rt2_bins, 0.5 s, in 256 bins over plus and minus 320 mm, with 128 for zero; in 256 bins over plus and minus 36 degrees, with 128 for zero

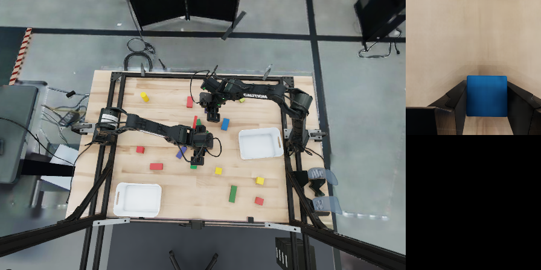R 170 -33 50, 0 41 -91, -100 1 1, 15. L -28 -23 19, 0 -41 -91, -100 2 -1, 30. Camera -213 -27 965, 26 1 -97, 3 -100 -1

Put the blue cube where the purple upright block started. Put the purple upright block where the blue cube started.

0 128 128 138 129 128 128 255 128 128 137 128 128 128 255
